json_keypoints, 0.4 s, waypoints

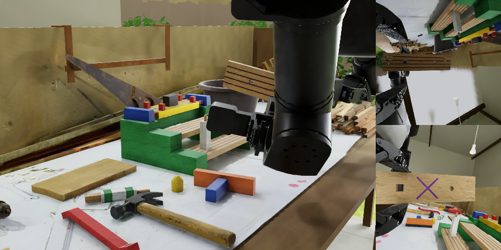R 144 -28 185, 25 97 6, 21 1 -98, 70. L 135 117 188, 49 -87 9, -21 -2 98, 92. Camera -233 945 351, 56 -79 -23, -81 -58 0
{"right": {"points": [114.0, -144.2, 177.6, 134.7, -28.7, 229.1, 153.3, -27.8, 140.9]}, "left": {"points": [76.1, 221.3, 176.7, 122.6, 116.3, 242.8, 146.7, 118.0, 133.2]}}

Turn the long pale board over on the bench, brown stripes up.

{"right": {"points": [115.2, -143.7, 179.1, 137.2, -28.2, 223.6, 152.8, -27.3, 150.0]}, "left": {"points": [153.3, 82.3, 189.3, 201.0, -22.1, 255.6, 224.4, -20.7, 145.7]}}
